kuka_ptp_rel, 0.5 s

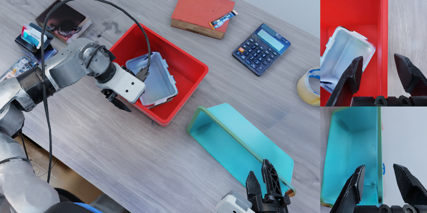R joints 7 -59 7 -43 -20 13 21, 283 -131 148, 81 47 -35, 44 -9 89, 45. L joints -47 74 -42 7 -19 5 -72, 291 178 75, 10 -51 -86, -99 5 -14, 49. Camera 112 -16 696, 30 20 -93, 56 -83 0

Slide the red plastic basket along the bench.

R: GRIP(44.2)
L: PTP_REL {A1 0.18, A2 0.07, A3 0.12, A4 -0.25, A5 0.02, A6 0.10, A7 0.03}
L: GRIP(48.0)
